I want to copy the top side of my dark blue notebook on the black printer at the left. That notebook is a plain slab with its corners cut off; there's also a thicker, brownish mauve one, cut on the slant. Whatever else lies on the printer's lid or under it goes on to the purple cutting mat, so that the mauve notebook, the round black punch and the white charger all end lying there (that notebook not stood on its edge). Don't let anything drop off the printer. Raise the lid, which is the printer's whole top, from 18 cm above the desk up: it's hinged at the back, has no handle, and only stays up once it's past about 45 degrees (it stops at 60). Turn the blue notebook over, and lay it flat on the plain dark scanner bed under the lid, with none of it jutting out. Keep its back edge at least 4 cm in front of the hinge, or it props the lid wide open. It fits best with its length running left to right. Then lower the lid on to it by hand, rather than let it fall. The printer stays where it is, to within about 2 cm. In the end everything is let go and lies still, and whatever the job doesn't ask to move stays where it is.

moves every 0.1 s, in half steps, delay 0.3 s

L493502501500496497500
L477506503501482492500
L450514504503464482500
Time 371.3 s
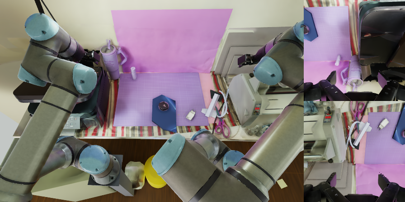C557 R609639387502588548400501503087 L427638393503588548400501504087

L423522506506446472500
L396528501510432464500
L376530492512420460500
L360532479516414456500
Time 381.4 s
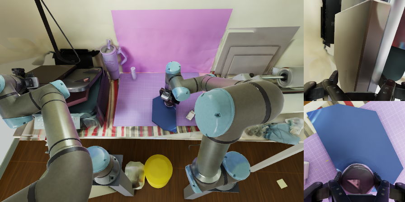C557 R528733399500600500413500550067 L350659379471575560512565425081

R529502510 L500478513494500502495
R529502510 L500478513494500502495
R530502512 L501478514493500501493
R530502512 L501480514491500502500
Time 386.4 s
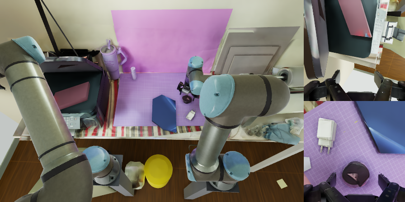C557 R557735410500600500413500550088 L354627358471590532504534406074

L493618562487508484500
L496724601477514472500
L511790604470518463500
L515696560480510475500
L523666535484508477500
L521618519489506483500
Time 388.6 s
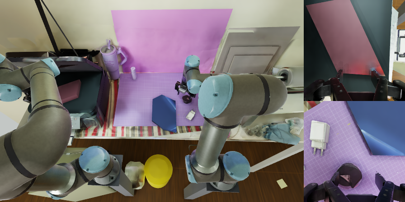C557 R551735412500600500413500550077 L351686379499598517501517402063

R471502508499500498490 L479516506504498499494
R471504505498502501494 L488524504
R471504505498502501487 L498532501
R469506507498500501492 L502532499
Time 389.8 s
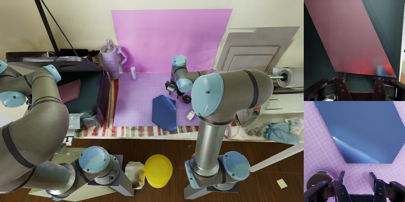C557 R535738416500600501414500550053 L350694381500598521502521402052

R487524484 L534502504
R487518477 L532502502
R486510473 L532500502
R486504473 L531500503
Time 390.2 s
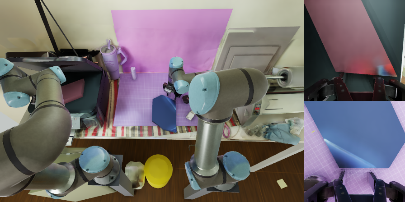C557 R532742415500600501414500550053 L356694382500598521502521402052

R485502471 L534500504
R483500470 L532502502
R485500471 L532502502
R483500473 L532502502
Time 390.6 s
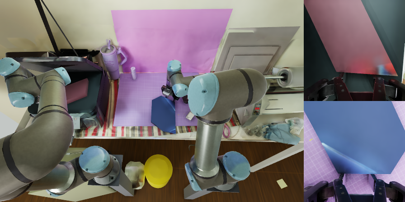C557 R529743411500600501414500550053 L362694382499598521502521402052

R483502473 L534502504
R483502470 L534500504
R483502470 L532500502
R485502471 L532500502
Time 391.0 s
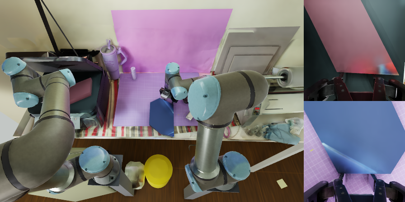C557 R526743406500600501414500550053 L368694383499598521502521402052

R483502473 L532502502
R485500471 L532502502
R483500470 L532502502
R483502470 L532502502
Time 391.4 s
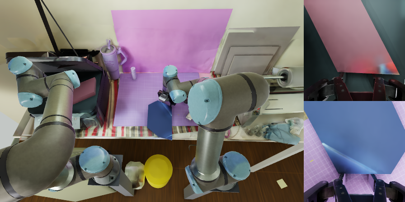C557 R524743401500600501414500550053 L373694384499598521502521402052

R483502470 L532502502
R485502471 L532502502
R485500471 L532502502
R485502471 L532502502
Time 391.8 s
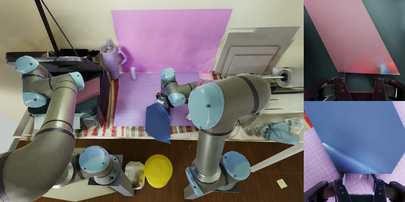C557 R520743395500600501414500550053 L380694385499598521502521402052

R492490486 L532500502
R500482500 L532500502
R505472509499500498505 L514494502
R506472508500500500506 L496486501
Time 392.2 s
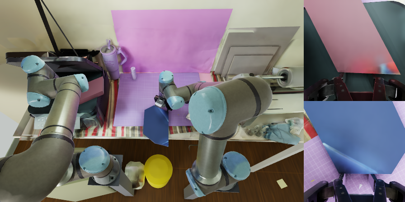C557 R518742392500600500414500550053 L386694386499598521502521402052

R504468505500500500520 L483480498
R503470503498500501515 L483478498
R503468503498500501529 L485478494
R503470503500500500520 L487476493
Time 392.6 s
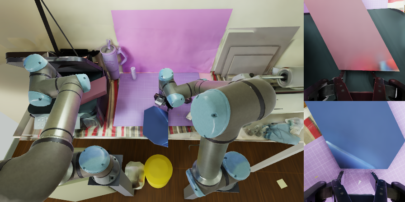C557 R519737393500600501413500550059 L386692386499598521502521402052

R503472503500500500515 L488476492
R501478502 L488476492
R500480500 L488476492
R500480500 L488476492
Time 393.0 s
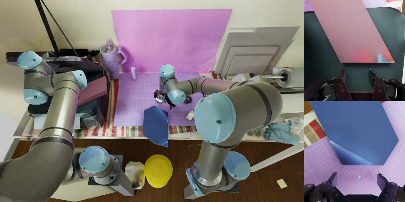C557 R519732393500600500413500550088 L383688385500598521502521402052

R500478500 L488476492
R500480500 L488476492
R500486500 L493484495
R500494500 L496492498
